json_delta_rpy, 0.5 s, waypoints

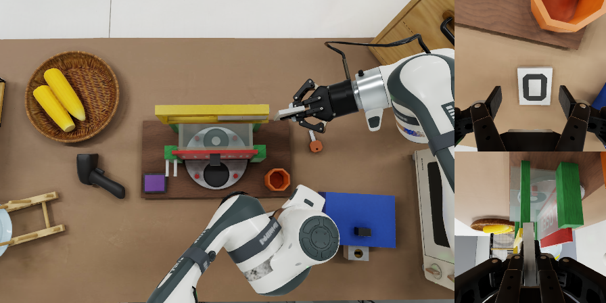R 663 -126 174, -14 86 -49, -99 -16 0, 11. L 402 -112 53, -1 5 -100, 21 -98 -5, 77. Camera 484 11 870, 13 1 -99, -1 -100 -1

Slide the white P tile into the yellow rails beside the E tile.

{"right": {"position": {"x": 0.5, "y": 14.7, "z": 1.9}, "rotation": {"roll": 0.7, "pitch": -0.2, "yaw": -0.6}, "grip": 0.00}, "left": {"position": {"x": 6.3, "y": -3.1, "z": -56.7}, "rotation": {"roll": -0.9, "pitch": -0.9, "yaw": 0.2}, "grip": 0.88}}
